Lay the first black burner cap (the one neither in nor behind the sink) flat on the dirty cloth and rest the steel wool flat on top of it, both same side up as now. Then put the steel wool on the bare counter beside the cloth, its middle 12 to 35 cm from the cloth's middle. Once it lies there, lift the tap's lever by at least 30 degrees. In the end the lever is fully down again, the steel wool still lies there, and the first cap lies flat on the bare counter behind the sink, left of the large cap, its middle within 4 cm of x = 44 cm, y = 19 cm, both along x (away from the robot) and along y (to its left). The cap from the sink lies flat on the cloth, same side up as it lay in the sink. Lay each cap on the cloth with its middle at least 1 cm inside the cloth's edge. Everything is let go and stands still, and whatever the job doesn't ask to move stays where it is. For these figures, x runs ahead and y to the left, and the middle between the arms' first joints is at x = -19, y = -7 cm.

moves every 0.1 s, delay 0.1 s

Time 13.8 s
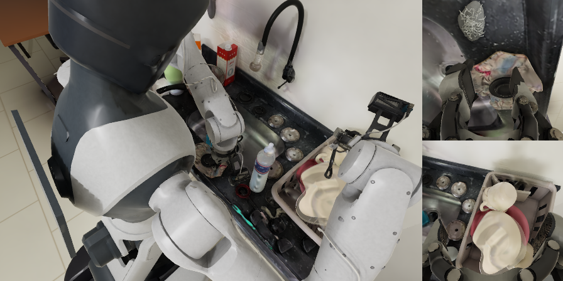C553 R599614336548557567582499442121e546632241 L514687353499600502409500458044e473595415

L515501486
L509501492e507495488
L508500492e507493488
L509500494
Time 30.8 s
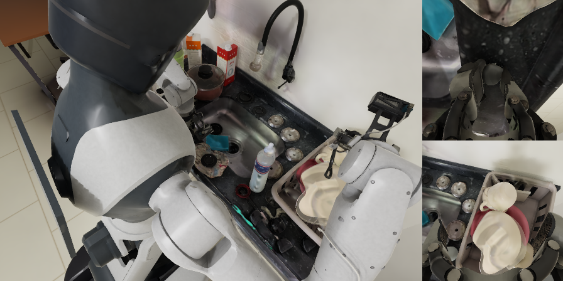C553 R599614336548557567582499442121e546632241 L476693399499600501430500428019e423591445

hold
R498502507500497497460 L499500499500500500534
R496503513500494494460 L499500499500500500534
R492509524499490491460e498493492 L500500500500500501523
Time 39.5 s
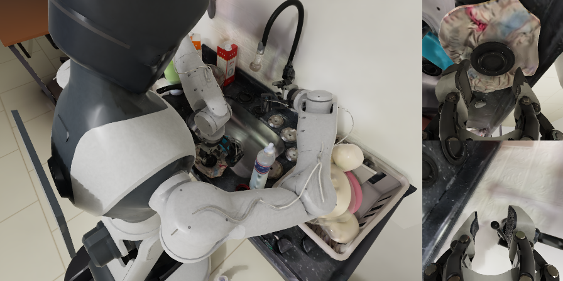C553 R569650431472539588487408537038e558626302 L501687367493600505436500423052e465588423

R500508499
R500508499
R500508499
R500508499
R500508499
R500508499
R500508499
R500508499 L500502500
R500508499 L500504501
R500508499 L500506501
R500508499 L500507501
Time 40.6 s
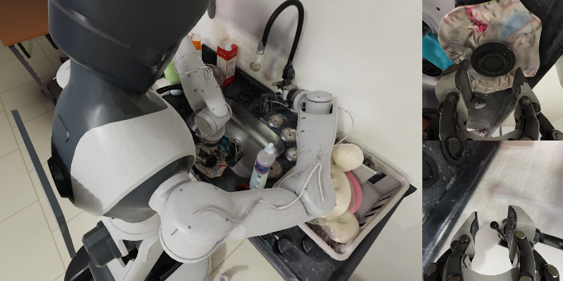C553 R569651431472539588487408537038e558626302 L501688367493600505436500423052e466588423

R500508499 L500507500
R500508499 L500506500
R500508499 L500505500
R500508499 L500505500
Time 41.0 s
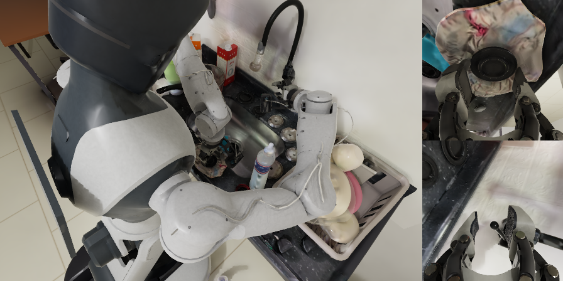C553 R569651431472539588487408537038e558626302 L501690367493600505436500423052e466589423

R500508499 L500504500
R500508499 L500504500
R500508499 L500504500
R500508499 L500504500
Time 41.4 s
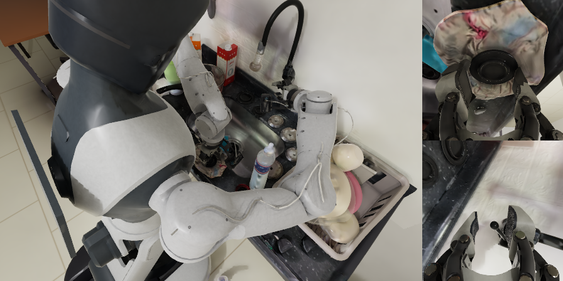C553 R569651431472539588487408536038e558626302 L501691367493600505436500423052e466590423

R500508499 L500500500
R500508499
R500508499
R500508499 L499498500
R500508499 L499498500
R500508499 L499498500
R500508499
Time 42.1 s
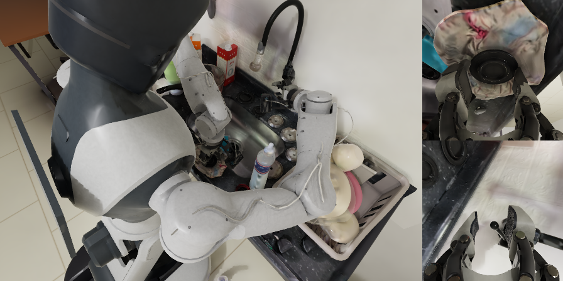C553 R569651431472539588487408536038e558626302 L501691367493600505436500423053e466590423

R500508499
R500508499 L500499499500500500460
R500508499 L500499499500500500460
R500508499 L500500500500500500461
R500508499 L500500500500500500464
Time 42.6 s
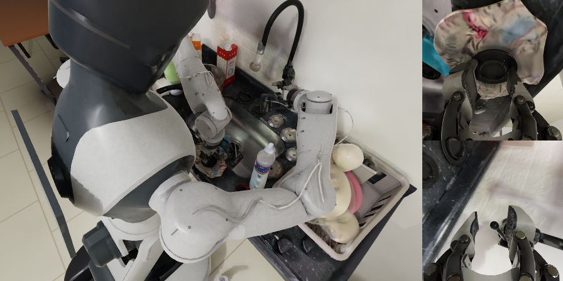C553 R569651431472539588487408536038e558626302 L501691367493600505436500423037e466590423

R500508499 L500500500500500500464
R500508499 L500500500500500500464
R503503491 L500490502
R505498484 L500479503
R507496481 L503481517
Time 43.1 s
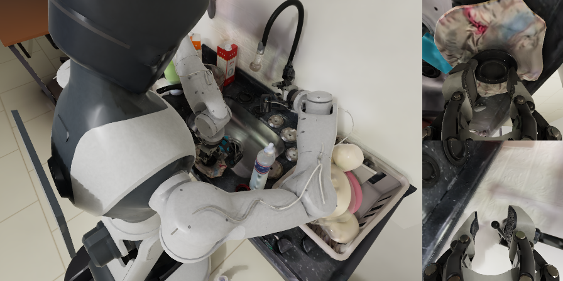C553 R569651429472540588487408537038e558626301 L500688368493600505436499423037e465589424

R506493483 L505489530
R503493486 L504494534
R503494487 L504497534
R503495487 L505499536
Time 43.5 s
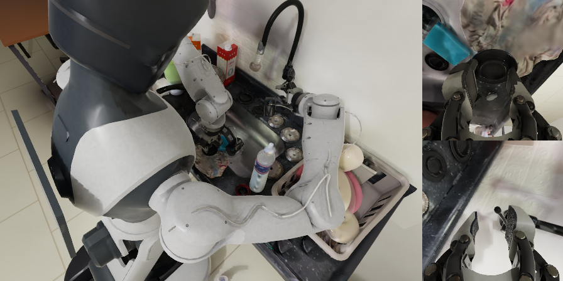C553 R571648423473540587487408538038e560626295 L501684378493600505435499424037e458585429

R503495487 L506500539
R502496492 L504500524
R502496492 L503501524
R502496490 L503501531
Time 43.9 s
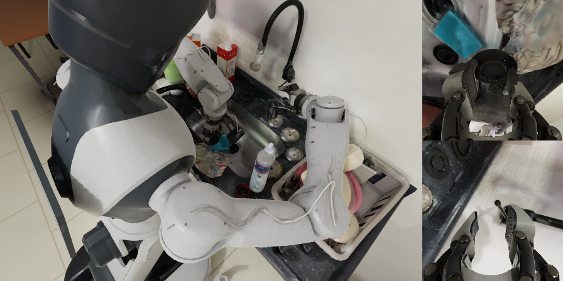C553 R572646419473540587487408538038e561625291 L503683390493600505436499424037e452584433

R503495488 L506501539
R502497493 L504500523
R502497494 L504500524
R501496492 L504500531
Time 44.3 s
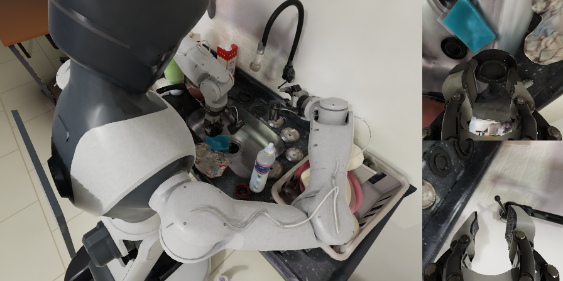C553 R573645416473540587487408538038e562625287 L504684401493600505436499424037e447584436

R502495489 L505501540
R502497493 L503501524
R502498494 L503500523
R501497493 L504500530
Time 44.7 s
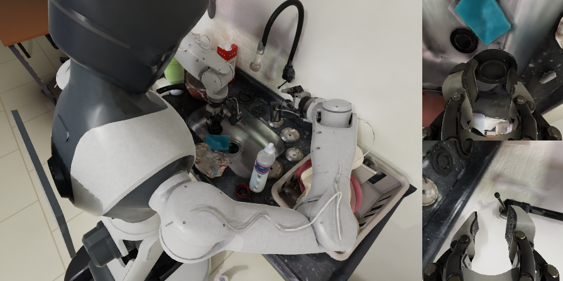C553 R573644413473540587487408538038e562624285 L505684412493600505436499424037e443584438

R502496491 L505501540
R501498494 L503501524
R501498495 L505501523
R501498494 L507501529
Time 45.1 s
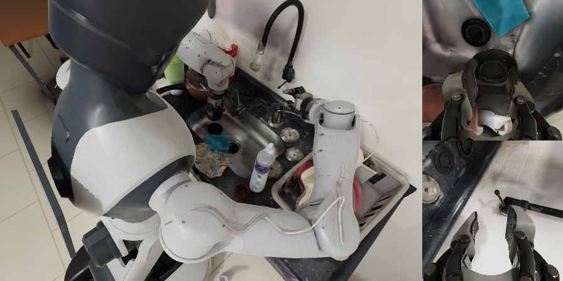C553 R574642410473540587487408538038e562624282 L507683424493600505436499423037e441585439

R502497493 L509501537
R502497493 L511502536
R501497493 L514502535
R501497494 L514502530
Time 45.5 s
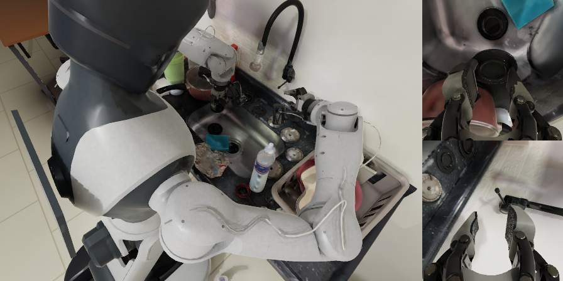C553 R574641408473540587487408538038e562624280 L511683437493600505436499424037e442587439

R501498495 L517502529504499499490e510513498
R501498495 L521502530506499498490e512514497
R501498496 L518502521504500498490
R500499498 L519501521505500497490
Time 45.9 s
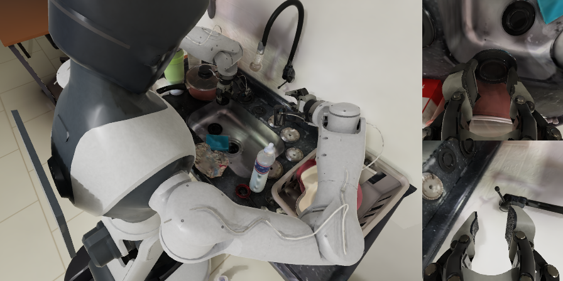C553 R575641406473540587487408538038e562623279 L518684449494599510436505423037e446591438

R500499499 L523501524507500497490
L517501517505500498490
L516502516503500499490
L520502522503500499490
